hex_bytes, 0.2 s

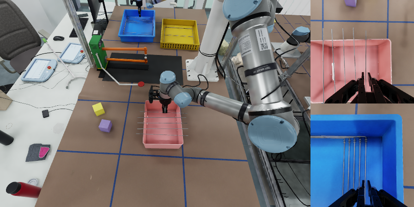R -165 957 1965, 0 100 0, 2 0 100, 14. L 75 874 560, 0 100 0, 3 0 100, 17. Camera 1007, 2 82 58, 100 -2 0

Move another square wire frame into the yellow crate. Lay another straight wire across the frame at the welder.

80380583D800800800D777FD7FC83A800800800CCE
